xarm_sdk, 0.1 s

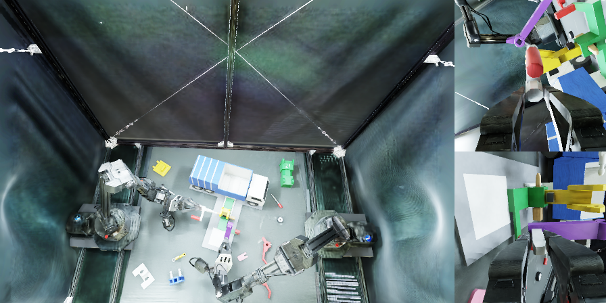R -55 -14 77, 91 -1 -42, 42 -12 90, 12. L 69 97 135, -27 -96 1, 41 -13 -90, 20. Camera -218 11 1257, 44 -2 -90, 3 -100 3
right.set_servo_cartesian([-54.6, -14.3, 76.6, 115.2, -6.0, 86.7])
right.set_gripper_position(156)
left.set_servo_cartesian([69.4, 97.3, 134.6, -89.1, 25.4, 165.0])
left.set_gripper_position(266)

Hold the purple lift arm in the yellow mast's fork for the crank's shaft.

right.set_servo_cartesian([-48.5, 4.0, 77.1, 112.2, -6.2, 88.0])
right.set_gripper_position(0)
left.set_servo_cartesian([69.6, 97.1, 134.7, -89.1, 25.4, 165.0])
left.set_gripper_position(0)
